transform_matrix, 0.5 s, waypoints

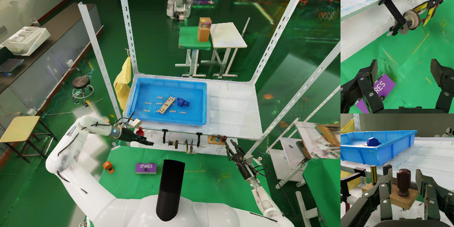R 482 -377 319, 90 42 14, 42 -91 4, 37. L 464 134 307, 23 -67 -71, -64 -65 41, 81. Camera -117 1 1281, 65 1 -76, 4 -100 3
right matrix: -0.144 0.415 0.898 0.482 -0.027 -0.909 0.416 -0.377 0.989 0.036 0.143 0.319; gripper: 0.037
left matrix: 0.732 -0.642 0.226 0.464 -0.362 -0.648 -0.670 0.134 0.577 0.409 -0.707 0.307; gripper: 0.081

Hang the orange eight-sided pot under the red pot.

right matrix: -0.145 0.417 0.897 0.477 -0.028 -0.908 0.417 -0.378 0.989 0.035 0.143 0.324; gripper: 0.038
left matrix: 0.987 -0.037 0.157 0.437 0.023 -0.930 -0.367 0.282 0.159 0.366 -0.917 0.258; gripper: 0.082
